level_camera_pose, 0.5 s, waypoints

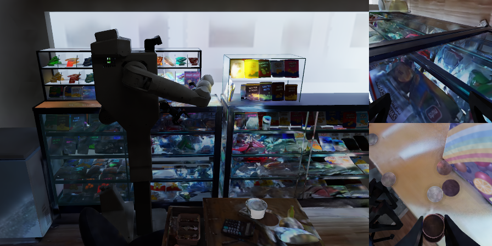R 69 590 2163, -49 81 31, 64 9 76, 23. L 0 740 2075, 75 66 11, -65 75 -8, 89. Camera 640, 0 34 94, 100 0 0
R517648791451581531564509576023 L500685769575566511435575492089

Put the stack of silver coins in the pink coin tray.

R519644756462582543581508557019
